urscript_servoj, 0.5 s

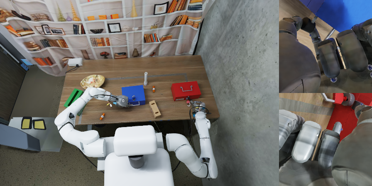R joints -97 -31 36 -129 39 -53 -20, 398 -512 97, 64 43 -64, -5 85 52, 34, tips -56 -138 236, -55 -180 235, -27 -142 136, -6 -143 132, 16 -145 129. L joints 6 59 63 -102 76 -59 13, 417 93 79, 26 1 -97, 6 -100 1, 13, tips -45 158 223, -45 180 225, -21 153 127, 0 156 123, 20 157 118. Camera -143 -14 1345, 47 -3 -88, -8 -100 -1
servoj([-1.6900, -0.5459, 0.6301, -2.2437, 0.6782, -0.9194, -0.3522]) # right
rq_move(166) # right
set_thumb([-0.056, -0.138, 0.236]) # right
set_index([-0.055, -0.180, 0.235]) # right
set_middle([-0.027, -0.142, 0.136]) # right
set_ring([-0.006, -0.143, 0.132]) # right
set_little([0.016, -0.145, 0.129]) # right
servoj([0.1071, 1.0210, 1.0977, -1.7814, 1.3317, -1.0317, 0.2184]) # left
rq_move(220) # left
set_thumb([-0.045, 0.158, 0.223]) # left
set_index([-0.045, 0.180, 0.225]) # left
set_middle([-0.021, 0.153, 0.127]) # left
set_ring([0.000, 0.156, 0.123]) # left
set_little([0.020, 0.157, 0.118]) # left

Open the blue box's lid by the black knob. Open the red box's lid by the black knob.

servoj([-1.7116, -0.5632, 0.3795, -2.3281, 0.4088, -0.8279, -0.6418]) # right
rq_move(159) # right
set_thumb([-0.056, -0.139, 0.236]) # right
set_index([-0.054, -0.179, 0.235]) # right
set_middle([-0.027, -0.142, 0.137]) # right
servoj([0.1025, 1.0227, 1.1045, -1.7821, 1.3294, -1.0283, 0.2184]) # left
rq_move(255) # left
set_index([-0.044, 0.180, 0.225]) # left
